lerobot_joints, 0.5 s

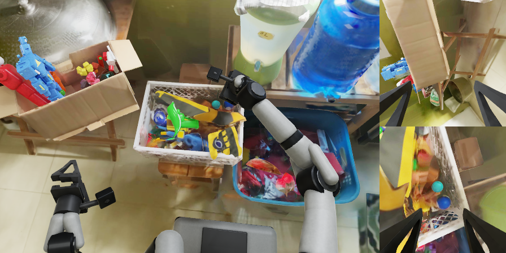R joints -74 9 -45 -71 6 59 -60, 606 33 537, 31 35 -88, 92 -33 20, 58. L joints 41 47 127 -137 19 -4 -91, 226 439 685, 85 25 -47, -49 2 -87, 89. Camera 79 67 1388, 40 9 -91, 9 -99 -6
{"right_j1.pos": -74.0, "right_j2.pos": 8.9, "right_j3.pos": -45.0, "right_j4.pos": -71.4, "right_j5.pos": 6.3, "right_j6.pos": 58.6, "right_j7.pos": -59.6, "right_grip.pos": 65, "left_j1.pos": 41.1, "left_j2.pos": 47.1, "left_j3.pos": 127.3, "left_j4.pos": -136.7, "left_j5.pos": 18.7, "left_j6.pos": -3.8, "left_j7.pos": -90.6, "left_grip.pos": 99}

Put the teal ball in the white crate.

{"done": true}
